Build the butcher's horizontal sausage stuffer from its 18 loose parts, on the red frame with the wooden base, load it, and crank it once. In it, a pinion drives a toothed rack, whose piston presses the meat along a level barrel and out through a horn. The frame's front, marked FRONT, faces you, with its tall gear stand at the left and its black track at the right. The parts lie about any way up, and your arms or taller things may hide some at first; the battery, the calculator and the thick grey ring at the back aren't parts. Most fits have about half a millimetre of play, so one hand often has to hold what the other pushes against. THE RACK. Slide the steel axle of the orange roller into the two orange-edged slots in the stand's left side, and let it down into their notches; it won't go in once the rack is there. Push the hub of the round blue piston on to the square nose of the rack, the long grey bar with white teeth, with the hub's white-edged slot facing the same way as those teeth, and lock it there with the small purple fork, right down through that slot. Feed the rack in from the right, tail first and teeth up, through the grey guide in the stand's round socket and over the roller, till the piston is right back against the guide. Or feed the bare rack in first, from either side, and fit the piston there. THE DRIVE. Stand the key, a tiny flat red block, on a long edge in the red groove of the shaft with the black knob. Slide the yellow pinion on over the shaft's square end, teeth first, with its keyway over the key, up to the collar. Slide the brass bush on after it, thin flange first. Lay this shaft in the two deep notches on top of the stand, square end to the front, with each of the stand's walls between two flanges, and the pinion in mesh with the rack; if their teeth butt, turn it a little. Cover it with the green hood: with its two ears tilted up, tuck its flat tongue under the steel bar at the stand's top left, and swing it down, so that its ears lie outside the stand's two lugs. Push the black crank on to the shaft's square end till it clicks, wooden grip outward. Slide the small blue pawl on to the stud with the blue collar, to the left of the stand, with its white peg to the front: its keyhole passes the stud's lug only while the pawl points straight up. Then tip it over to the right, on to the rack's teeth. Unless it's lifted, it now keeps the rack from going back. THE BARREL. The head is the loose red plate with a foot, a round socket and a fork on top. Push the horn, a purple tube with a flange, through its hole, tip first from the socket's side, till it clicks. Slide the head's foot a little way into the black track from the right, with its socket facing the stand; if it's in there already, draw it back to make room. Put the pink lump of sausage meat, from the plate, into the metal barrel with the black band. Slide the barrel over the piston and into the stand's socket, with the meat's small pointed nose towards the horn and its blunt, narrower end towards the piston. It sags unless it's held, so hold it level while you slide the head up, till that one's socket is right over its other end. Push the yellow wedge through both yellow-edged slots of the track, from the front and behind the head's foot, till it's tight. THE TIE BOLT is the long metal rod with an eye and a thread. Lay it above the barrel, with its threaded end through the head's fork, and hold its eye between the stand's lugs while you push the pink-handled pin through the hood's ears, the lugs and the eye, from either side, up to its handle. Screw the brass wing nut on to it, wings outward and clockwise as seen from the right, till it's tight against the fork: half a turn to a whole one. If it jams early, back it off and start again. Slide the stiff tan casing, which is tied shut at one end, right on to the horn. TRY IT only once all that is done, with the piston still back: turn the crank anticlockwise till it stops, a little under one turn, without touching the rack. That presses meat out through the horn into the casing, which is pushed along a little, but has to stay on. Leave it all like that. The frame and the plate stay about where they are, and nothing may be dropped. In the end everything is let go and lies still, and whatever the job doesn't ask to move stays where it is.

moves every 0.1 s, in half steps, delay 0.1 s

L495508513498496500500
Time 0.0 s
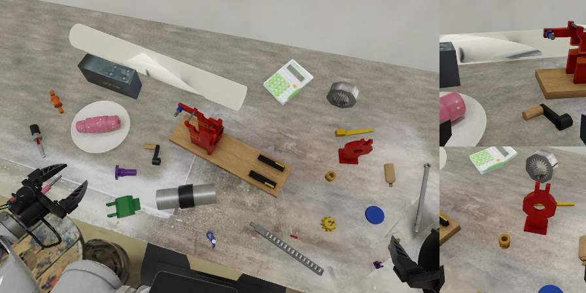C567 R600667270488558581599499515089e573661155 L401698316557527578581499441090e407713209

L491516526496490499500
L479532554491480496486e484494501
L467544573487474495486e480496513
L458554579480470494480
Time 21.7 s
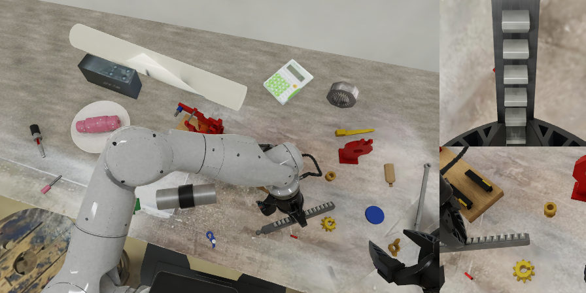C567 R587672269470574560594514530089e577641160 L553723290533589470463542583020e459629302

R427536493456474514500 L502476545485454516490
R425536494458472513500 L499478543485456516490
R425540492458472513500e540446581 L497480542487456515490
R423542492458474513500e536448588 L495480542487456517490
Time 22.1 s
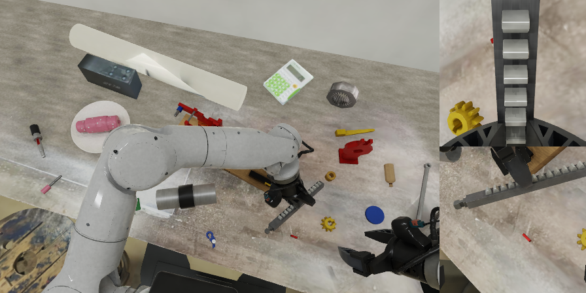C567 R573678267455583532587532539089e584628171 L552719297533589469436545563020e460626300

R422550490457474511500 L495480542490456521490e504500499
R416554490457472511500 L493480544490454521490e501508504
R413560488459472511500e521456624 L492478539486448521490
R415566488461476509500e513462634 L486480548489442527490
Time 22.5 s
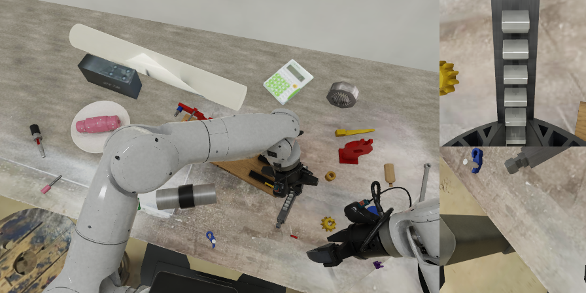C567 R555689265444583493574554541089e592619195 L550715306528592472411536529020e462624299

R414574492466480505500 L482482551496440529490
R413580494472482502500 L480484549499440531490e510510500
R413580503482490500500e483488631 L475488546502442530490e511512502
R415580512490496494500e455468631 L478492540502440528490
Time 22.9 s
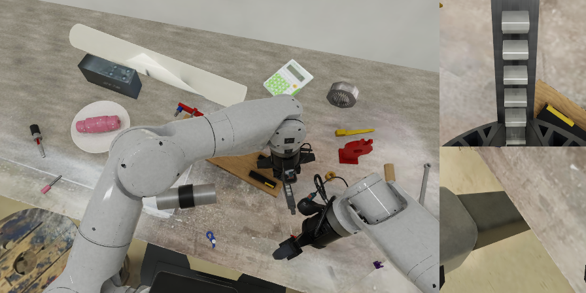C567 R537704265443577470567564537089e594616220 L545712316517597480402514485020e465624297

R428572526503506487500 L472496539509440531490
R432562535515514484500 L468500542515442532490
R439544548525522482500e438454546 L466504540521444530490
R444532555530526479500e432448535 L463506539525444529490e524506487
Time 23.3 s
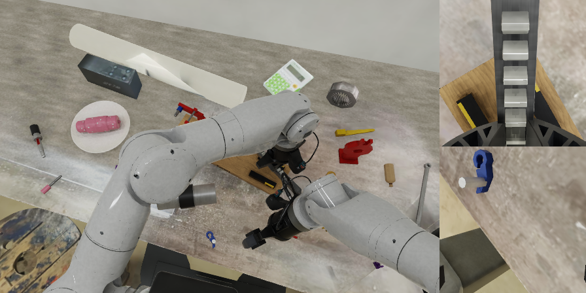C567 R521718274447583480575556534089e585610239 L538712324501600491417496444020e470625295

R454520561536528476500 L463510535528448527490e520508489
R454510563538530479500 L468516530529452522490
R458500562537528482500 L472516521524466517490
R462496560535528482500 L481510516519478512490
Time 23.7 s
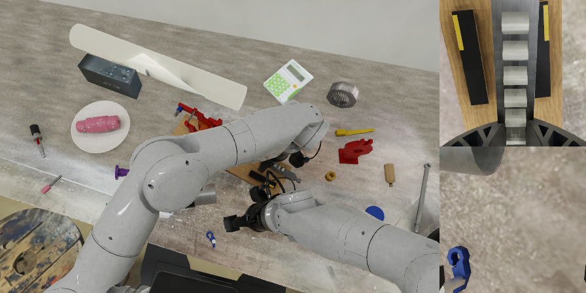C567 R512721289460590516590535527089e573602244 L530715331482598508445497417020e475626292

R464490559535526482500 L490504510510490506490
R465490555533524485500 L499500506
R465486557533524485500e461514554 L501498506
R466486559533526485500e457524565
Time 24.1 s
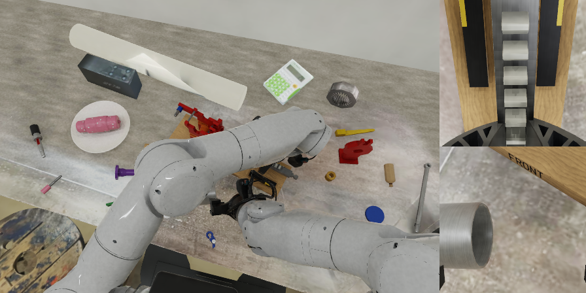C567 R506719303478586547598518513089e560599252 L528716332477597512451499413020e477626291

R457478567536528488500
R457476573540528485500
R455472577541530483500
R453470578539530483500e380538553
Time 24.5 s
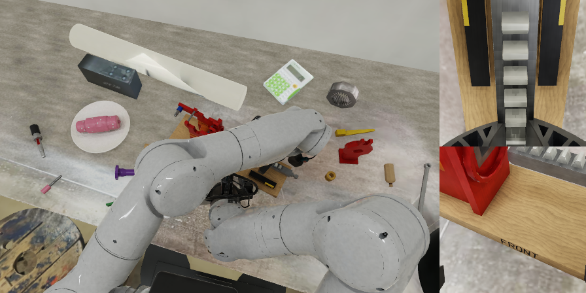C567 R500713319502569572600506492089e545603264 L528716333477597512451500413020e477626291

R460476560530522489500e410536536 Le493506508
R471484543523514493500 Le493506508
R486494521511508495500 L501500496
R493500508e493508506 L502500498
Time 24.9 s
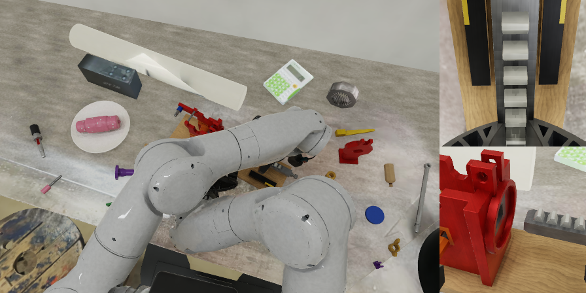C567 R493709330518553583598501478089e528609270 L528716333477597513451500413020e476627291

Re507506505
hold
hold
hold
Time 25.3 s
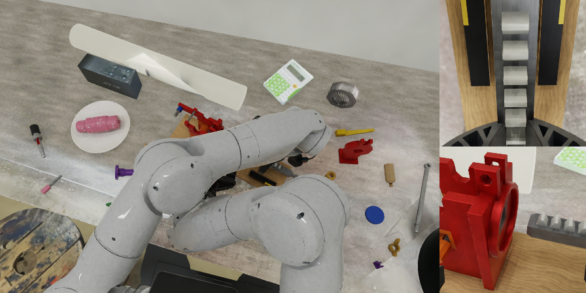C567 R493709330519552583597501477089e527610271 L528716333477597512451500413020e476627292

L489500506
L478500513
L473498516
L473496518502502498490
L482496512
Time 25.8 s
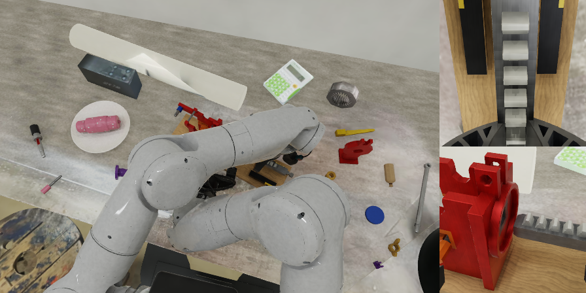C567 R493709330519552583597501477089e527610271 L524716334478597512451499413020e473626293

L493494506
L500496502
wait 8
L500502500
hold
hold
L494502501
L489502505
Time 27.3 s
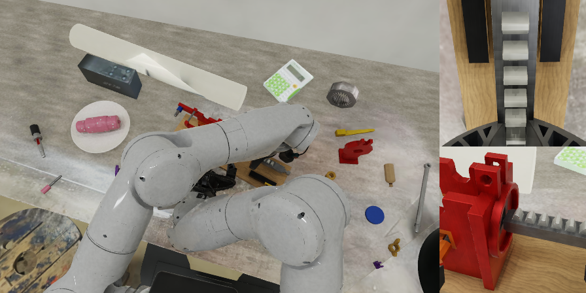C567 R493709330519552583597501477089e527610271 L523716336478597513450500413020e471625294

L487500507
L488498509
L491498506
L495500503
